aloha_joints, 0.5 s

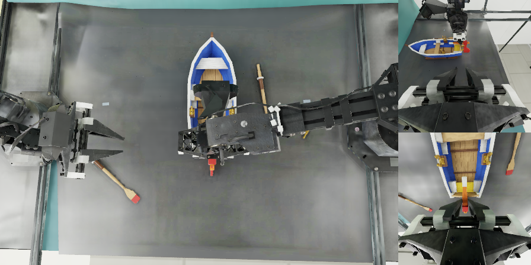R joints 8 21 -3 0 70 97, -59 -15 98, -1 2 -100, 0 -100 -2, 14. L joints -30 -41 66 66 26 -80, -63 189 177, -3 -85 -53, -100 3 0, 22. Camera -149 -8 816, 18 3 -98, 2 -100 -3
[-0.525, -0.715, 1.153, 1.154, 0.448, -1.391, 0.28, 0.134, 0.372, -0.047, 0.004, 1.220, 1.700, 0.18]

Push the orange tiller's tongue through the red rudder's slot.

[-0.525, -0.715, 1.153, 1.154, 0.448, -1.391, 0.29, 0.133, 0.381, -0.053, 0.010, 1.223, 1.694, 0.00]
